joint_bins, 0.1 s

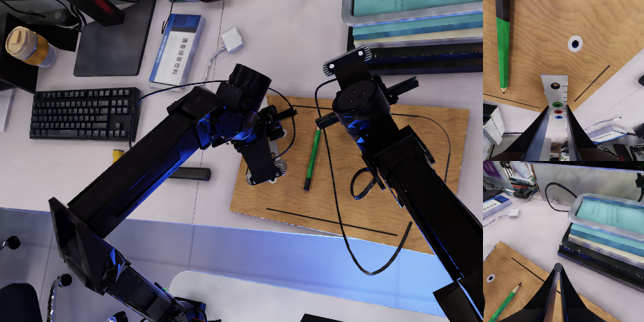R joints 34 112 70 10 8 6, 460 -11 102, 76 35 -55, 42 -91 0, 4. L joints -24 110 85 -53 -10 135, 377 165 66, 19 7 -98, -37 93 0, 26. Camera 156 -177 830, 18 44 -88, 14 -90 -42

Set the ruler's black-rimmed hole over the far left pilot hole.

128 128 128 128 128 128 0 129 134 134 132 133 157 34
